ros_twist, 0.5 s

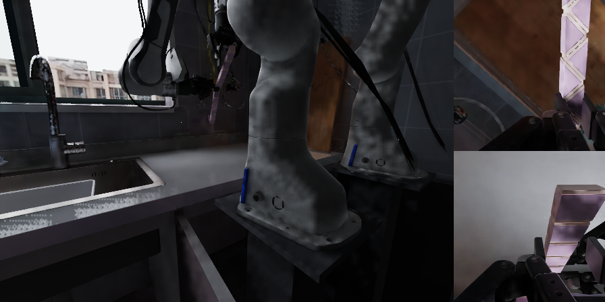R 385 98 369, -1 5 -100, 12 99 5, 40. L 447 100 289, -13 -99 0, -71 10 -70, 15. Camera -251 521 183, 81 -55 -19, -56 -83 0

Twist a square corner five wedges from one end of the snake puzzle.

right_twist: {linear: {x: 0.000, y: 0.000, z: 0.000}, angular: {x: 0.00, y: 0.00, z: 0.00}}
right_gripper: {position: 0.040}
left_twist: {linear: {x: 0.001, y: -0.002, z: 0.001}, angular: {x: 0.00, y: -0.01, z: 0.00}}
left_gripper: {position: 0.000}
